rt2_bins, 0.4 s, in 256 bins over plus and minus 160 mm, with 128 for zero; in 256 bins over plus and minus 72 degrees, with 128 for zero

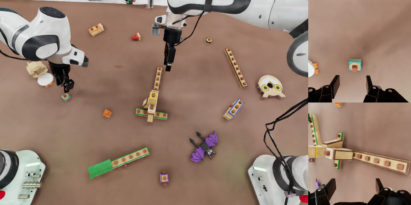R 453 -74 119, -60 10 -79, 80 4 -60, 78. L 350 404 82, -27 28 -92, -69 -73 -2, 53. Camera 5 1 790, 37 -2 -93, 2 -100 3

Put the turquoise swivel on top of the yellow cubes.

0 128 128 128 128 128 128 33 127 128 125 128 128 129 105
